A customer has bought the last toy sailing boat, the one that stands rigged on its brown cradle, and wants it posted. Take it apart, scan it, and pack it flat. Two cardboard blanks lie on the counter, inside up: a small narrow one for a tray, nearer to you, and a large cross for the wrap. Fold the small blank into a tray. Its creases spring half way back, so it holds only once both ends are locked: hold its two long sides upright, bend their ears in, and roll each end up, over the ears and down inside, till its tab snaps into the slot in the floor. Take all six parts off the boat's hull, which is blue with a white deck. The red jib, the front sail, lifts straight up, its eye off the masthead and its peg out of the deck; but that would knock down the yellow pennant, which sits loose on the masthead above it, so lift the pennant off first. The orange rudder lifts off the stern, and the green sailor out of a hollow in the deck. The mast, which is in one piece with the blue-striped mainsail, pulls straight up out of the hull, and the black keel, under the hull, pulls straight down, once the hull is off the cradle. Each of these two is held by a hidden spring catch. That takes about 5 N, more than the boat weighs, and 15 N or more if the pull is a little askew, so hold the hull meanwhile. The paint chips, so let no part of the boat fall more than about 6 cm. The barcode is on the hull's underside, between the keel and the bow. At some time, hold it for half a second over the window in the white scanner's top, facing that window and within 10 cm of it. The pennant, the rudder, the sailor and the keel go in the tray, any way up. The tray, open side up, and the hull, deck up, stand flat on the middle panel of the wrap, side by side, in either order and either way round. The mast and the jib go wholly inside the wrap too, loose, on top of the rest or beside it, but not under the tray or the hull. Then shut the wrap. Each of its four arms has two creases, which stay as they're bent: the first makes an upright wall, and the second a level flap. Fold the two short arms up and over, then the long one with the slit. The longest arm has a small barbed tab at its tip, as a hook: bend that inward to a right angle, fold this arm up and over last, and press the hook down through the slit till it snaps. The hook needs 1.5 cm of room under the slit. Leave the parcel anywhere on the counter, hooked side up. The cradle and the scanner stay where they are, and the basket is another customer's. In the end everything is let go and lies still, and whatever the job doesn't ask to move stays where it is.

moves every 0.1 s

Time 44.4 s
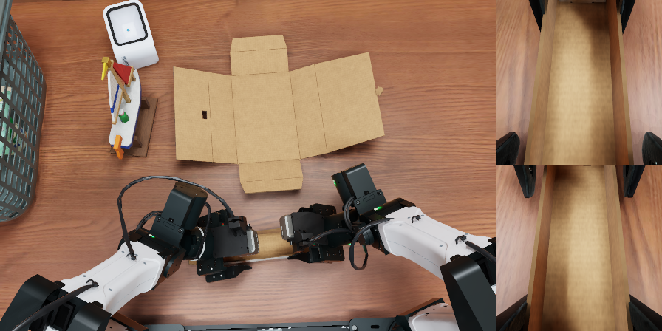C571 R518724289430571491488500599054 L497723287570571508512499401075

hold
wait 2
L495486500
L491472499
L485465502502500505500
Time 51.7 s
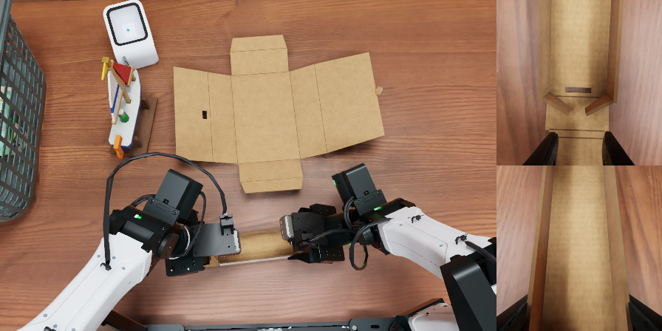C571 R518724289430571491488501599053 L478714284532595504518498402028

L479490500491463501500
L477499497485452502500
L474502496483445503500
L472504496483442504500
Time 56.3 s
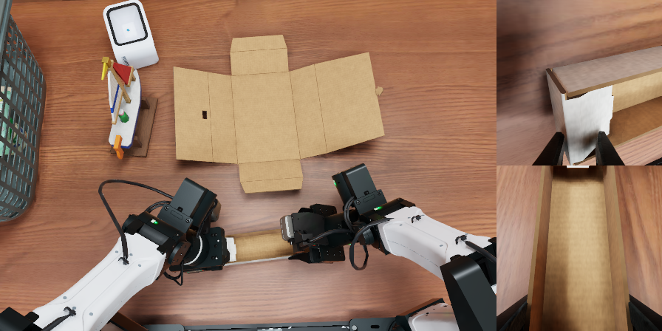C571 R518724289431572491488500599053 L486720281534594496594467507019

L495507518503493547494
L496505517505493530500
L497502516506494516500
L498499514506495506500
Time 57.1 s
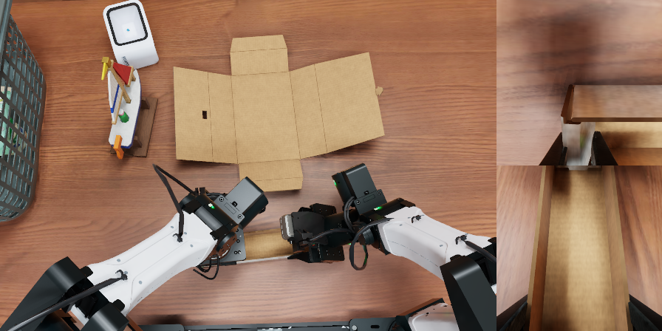C571 R518724289430571491489501599053 L485722283501600497599500511015

L502497507
L502498504
L503499502
L503499501
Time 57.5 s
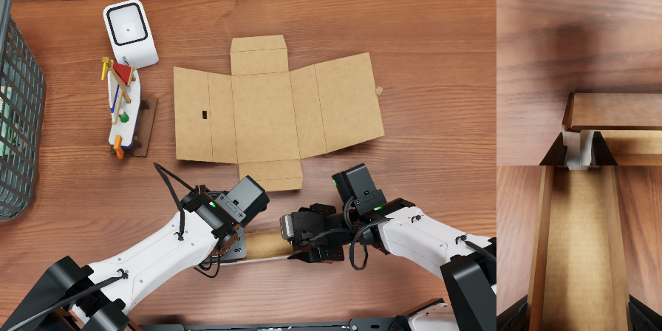C571 R517724289430571491488501599053 L485722285499600499599501512015

L503499501
L502499501
L502499500
L502499499
L502499499
L502499500
hold
L502500499
L502500499
hold
L500500500500500499485
L499500500500500500485
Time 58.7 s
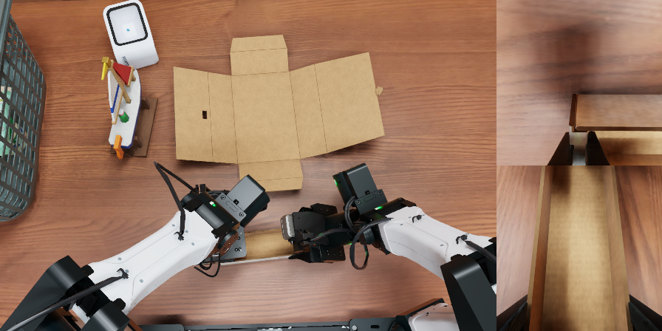C571 R518724289430571492489501599053 L485722285499600500599501512009

L500500500500500499492
L500500500500501499492
L500500499500501499492
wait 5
L500500499500500499516
L500500499500500499516
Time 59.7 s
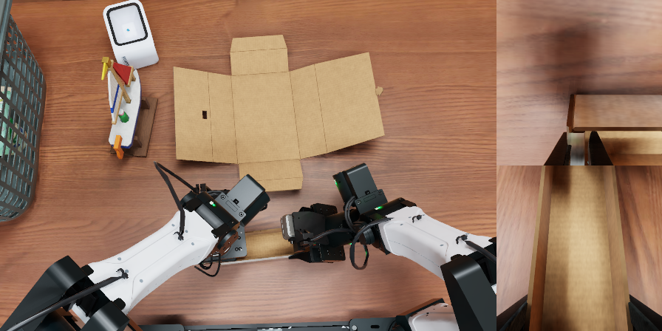C571 R518724289430571492489500599053 L486722286501600501599499511017

L499500498500500500512
L495501496
L494502497499500503500
L495502497
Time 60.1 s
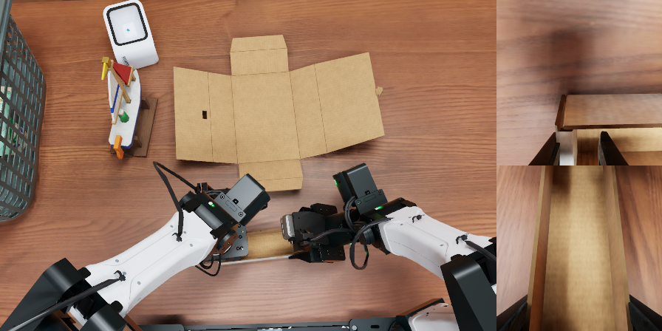C571 R518724289430571492489500599053 L486721286502600501599498511023

L495491497
L496480497
L491459503
L489443512505499497500
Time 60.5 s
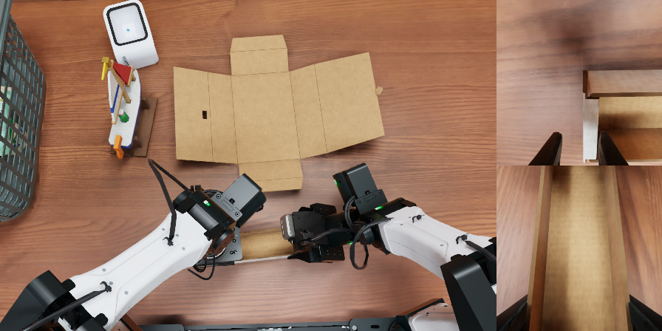C571 R517723289429570491488500599053 L482714283498600496599502511023

R501502500 L478439529511501497500
R502502501 L471443543517504497500
R502482500 L463448554521508500500
R501461500 L458450559524511502500
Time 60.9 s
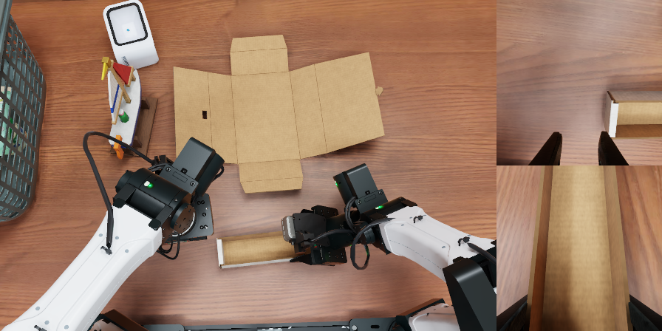C571 R519722286432572488489506599053 L471696294503599511599495513023

R495448512505506501500 L455450561524512504506
R488447525508511503500 L454449561525513505506
R487465531503524501500 L455447562525514505505
R486479538499534500500 L455447560525514505500
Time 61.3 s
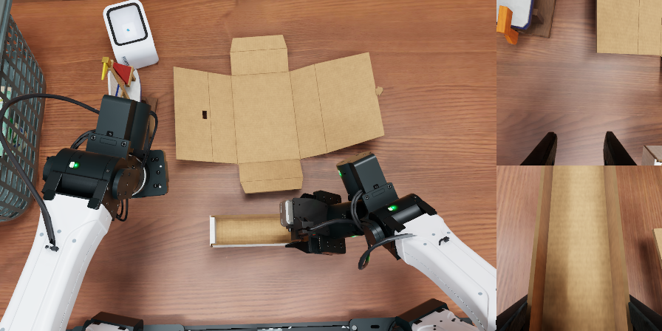C571 R515707294429570504500495600053 L455681314503593536600495507030

R486489545496544500500 L457447559524514505500
R488496547492551500500 L460450558522515504500
R491502548491555500500 L467457557519514503500
R495506550490558500500 L473461555517514502500
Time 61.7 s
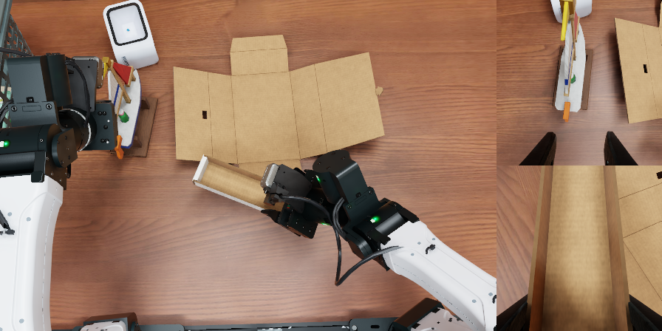C571 R508704306433568529536495593053 L441667330502583556600498499030

R496504555492560500500 L488474550511512501500
R495495562497560501500 L499483547507509500500
R494490565501560502500 L506491537504507500500
R496489564503560502500 L506494528503504500500
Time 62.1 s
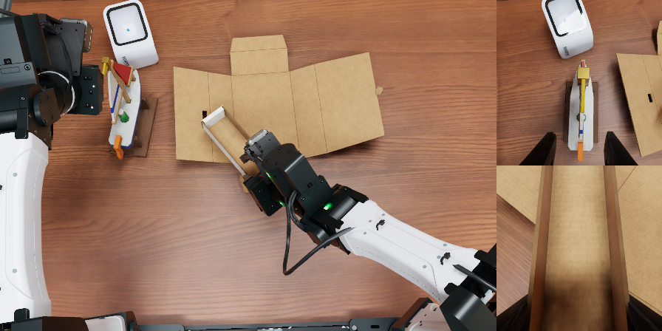C571 R502707323462575554582500558053 L436662344506578562600499491030

R498493559504555502500 L505494518503503500500
R499495556506550503500 L504493514503502499500
R503504549507536503500 L505494511502502499500
R505511544507525503500 L505494511502502499500
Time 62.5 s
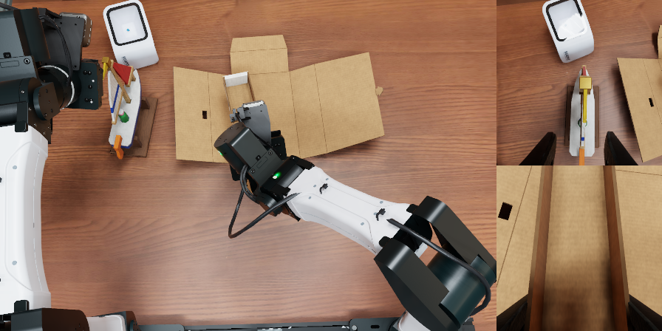C571 R499710338488574566598499519053 L436661346506578563600500491030

R507512532505514501500 L505495510
R506508525504509500500 L505496509
R506499519504506500500 L505498507
R504494515505505500500 L504498505
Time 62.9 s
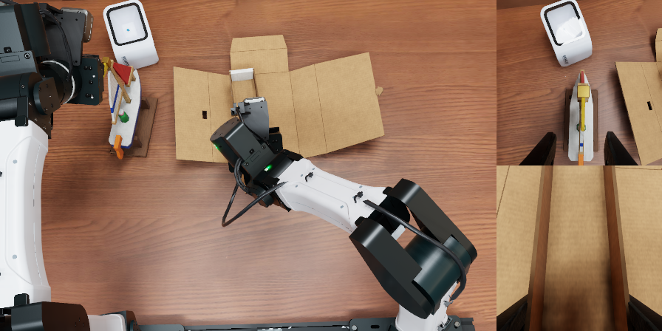C571 R499715342492574567599499513053 L437661347507577563599499490030

R504493512504504500500 L502498503
R504494511504504500500 L501498502
R504494511504504500500
R504494510504504500500
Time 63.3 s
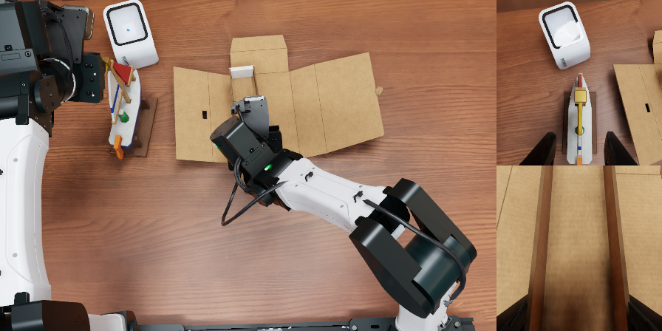C571 R499714344492573568599500512053 L437660348508577563599499489030

R504496508503504500500
R503498505501503499500
R502499503
hold
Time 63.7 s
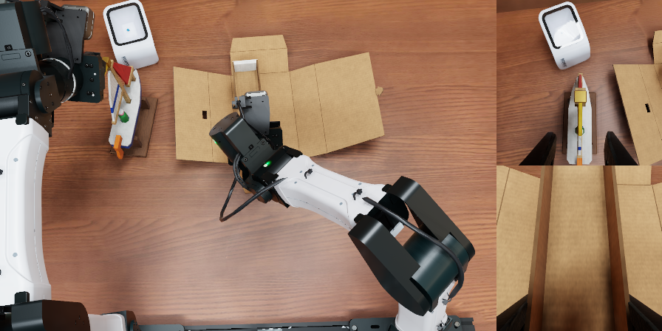C571 R500713346494571570600499509053 L437660348508577563599499489030

R502501499
R501502499
hold
hold
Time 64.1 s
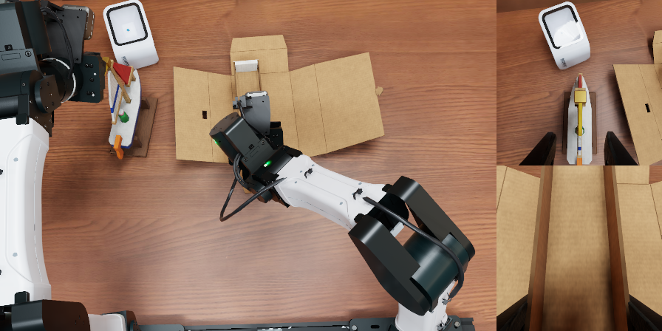C571 R500713345495571570600499509053 L437660348508577563599499489030

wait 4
R498506500 L501506508
R497513500 L502512516
R496519500 L502517517
R497521499 L501518514
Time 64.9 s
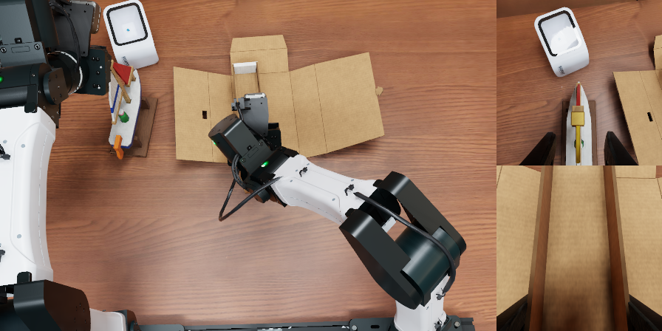C571 R499717346495571570600499509053 L438664354509576564599499488030

R498522497 L500516511
R499523496 L499516509
R500519494 L499518508
R502514492 L498521507497498501500
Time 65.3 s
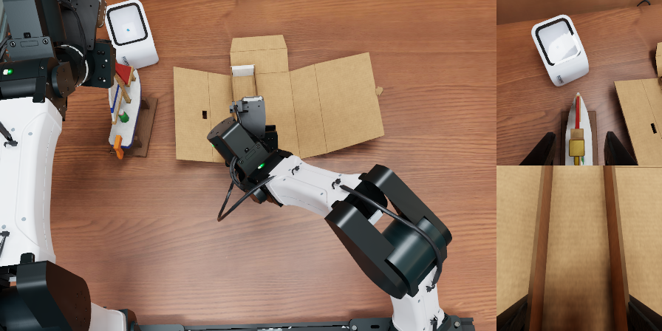C571 R498721347494571570600500509053 L439666358509575566599499487030

R502508492 L498519503497498501500
R502506493 L497516499497498501500
R503507493 L497513495496498500500
R502507493 L497514494496498500500
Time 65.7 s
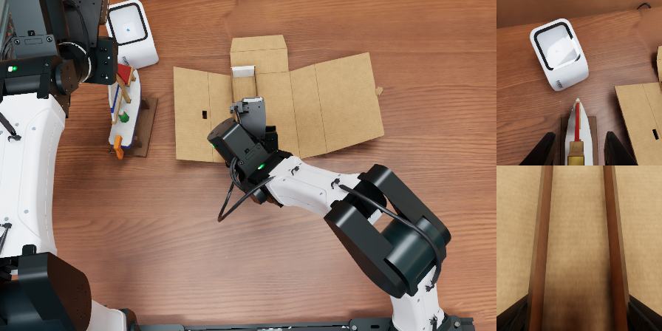C571 R498722347494571570600499508053 L439667360510574566599499486030

R503506494 L497514494496498501500
R502503496 L496514494496497501500
R501501498 L497511495496498501500
L498506497
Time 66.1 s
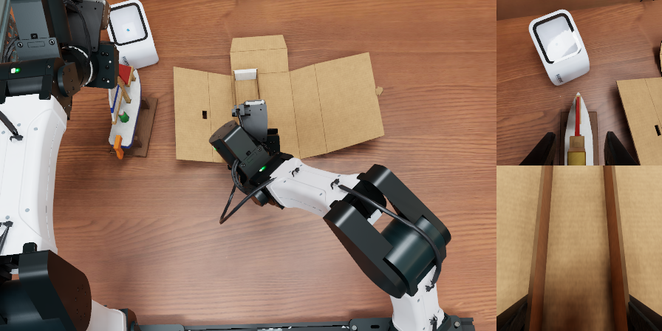C571 R499723346495572570600499508053 L439669359509576565599499487030

L499504498
L499504498
L500503498
L500502498
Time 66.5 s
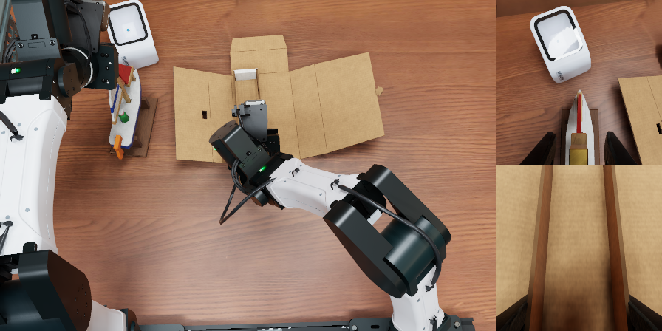C571 R499723346495572570600499508053 L439670359508577564599499488030

hold
hold
hold
R500500499500499500523 L500501500500500499478
R500500499500499500523 L500500500500500499478
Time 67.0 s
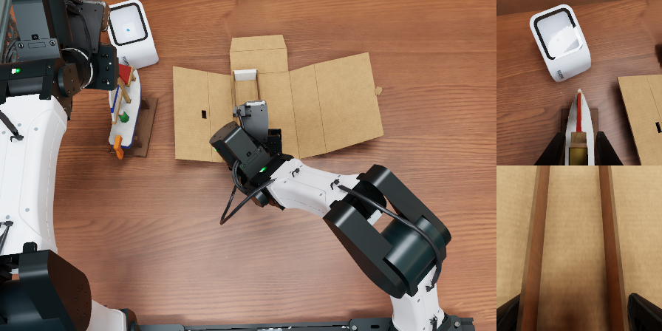C571 R500723346496571570600498507069 L439670358508577563599499488015

R498500499500499501512 L500500500500500500489
R497500499
R497500499
R497500499
R494494498 L500496502
R492488498 L500492504
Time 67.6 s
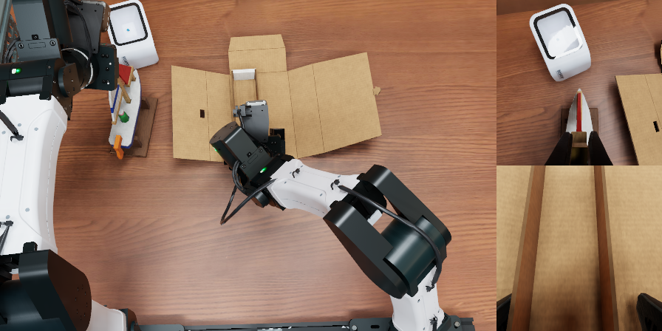C571 R500723346497571570600498507075 L439670358508577563599499488011

R492475498 L500485503
R491461501 L500478503
R492447498503499504500 L500471503503500500500
R493434497506499506500 L500465504505500500500
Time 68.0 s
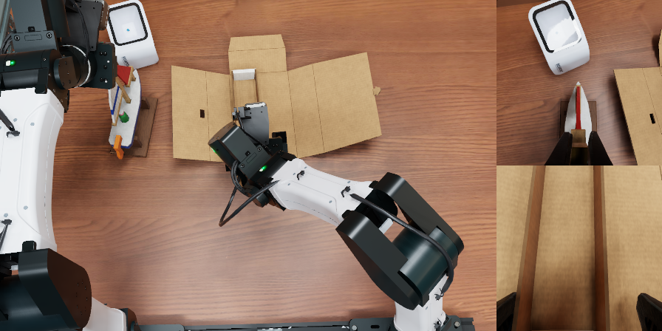C571 R501718341497576565599494510075 L439668357508580560599499488011

R510436494508495506500 L500470506506500500500
R527446491508490506500 L500479506505500500500
R547463484506485502500 L500486505504500500500
R558475483504482499500 L500486505504500500500
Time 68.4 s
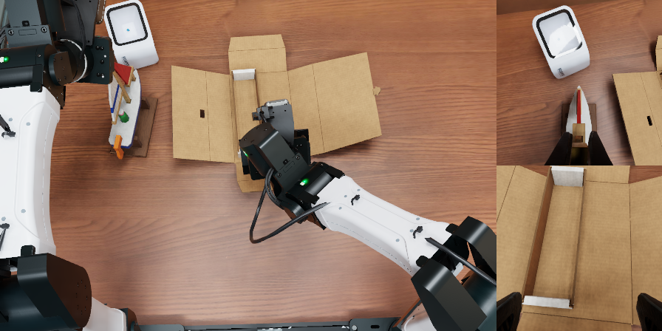C571 R511703335485571569598502520075 L439665357508579561599499488011

R558477482503480498495 L500486505504500500500
R553476480504477498495 L500486505504500500500
R550476479504475499495 L500488504503500500500
R550478477504473498500 L500493502
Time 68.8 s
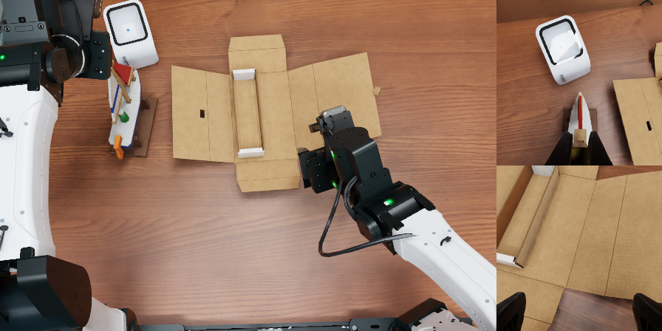C571 R533697329474570566594502535070 L439662358508577563599499489011

R546479477504473498500 L500497501
R540479477505472499500
R525482483506475500500
R513484489507478500500
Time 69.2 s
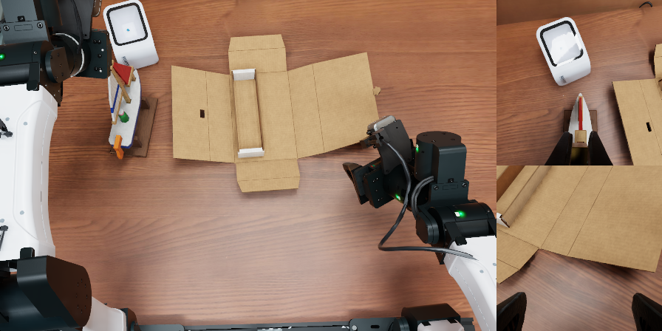C571 R549693322463571560586502551069 L439662359508577564599499489011

R501487495506484500500
R498487500506490500500
R498486503505494500500
R501488504504497500500
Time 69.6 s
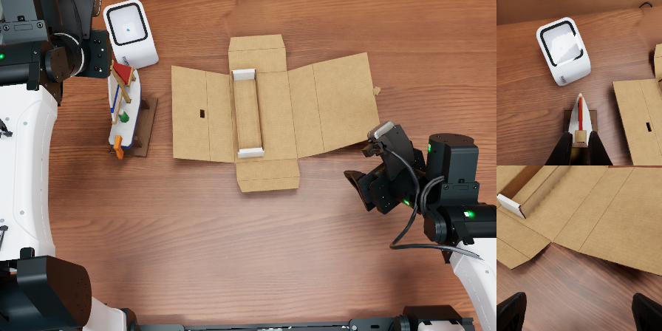C571 R548693319456570557580502560069 L439662359508577564599499489011

R503488505504499500500
R503487506504500500500
R502488506504500500500
R501490505503500500500
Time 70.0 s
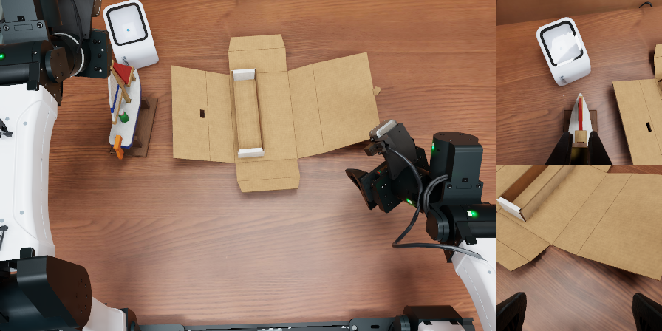C571 R548691320456568558579500561069 L439662359508577564599499489011

R501494503
R501497502
hold
hold
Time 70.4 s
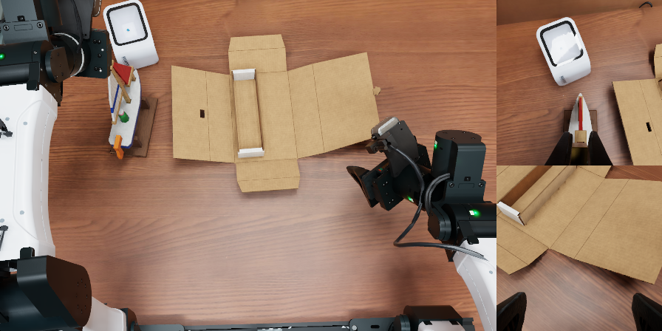C571 R549690321456568559580500561069 L439662359508577564599499489011

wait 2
L523499500
L546498501
L561504503499499500500
L560510505498495501500
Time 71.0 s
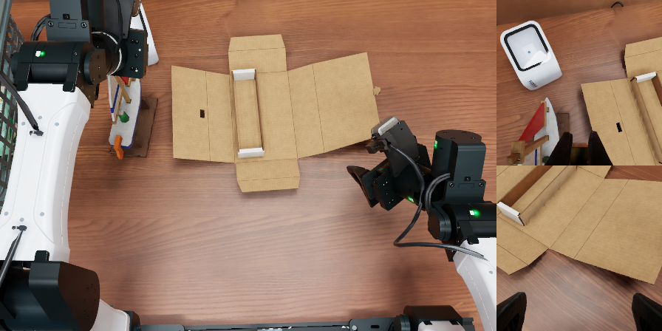C571 R549690321456568559580500561069 L456662359513577562599497483011

L549527513494490502500
L543542518491487502500
L540554521488485503500
L540558520487485503500
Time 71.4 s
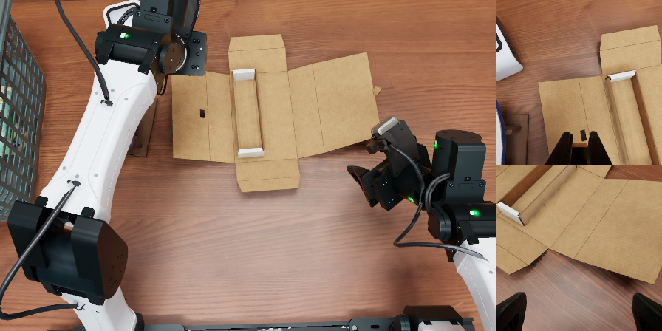C571 R549690321456568559580500561069 L474677364509585552599496490011

L541555521488485503500
L542553522489485502500
L541551522490485502500
L540552521491486502500
